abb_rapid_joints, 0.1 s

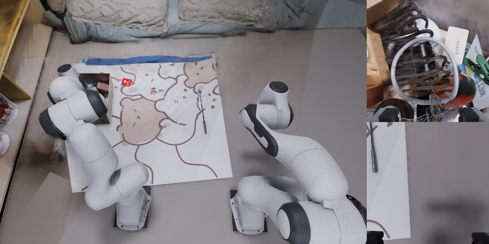R joints 1 -39 0 -159 -1 119 45, 322 -302 310, -2 -2 -100, 3 -100 2, 78. L joints 33 29 -1 -109 0 138 131, 533 643 140, 0 0 -100, -81 -59 0, 52. Camera -174 48 1219, 47 0 -88, 3 -100 1
T_ROB_R: MoveAbsJ [0.6,-39.4,0.4,-159.4,-1.0,118.9,44.9], vmax, fine, tool0;
T_ROB_R: g_MoveTo 78.0;
T_ROB_L: MoveAbsJ [32.7,28.9,-0.6,-109.3,0.3,138.4,131.1], vmax, fine, tool0;
T_ROB_L: g_MoveTo 51.7;

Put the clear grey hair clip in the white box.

T_ROB_L: MoveAbsJ [32.7,23.0,-0.5,-108.7,0.3,131.4,131.1], vmax, fine, tool0;
T_ROB_L: g_MoveTo 78.0;
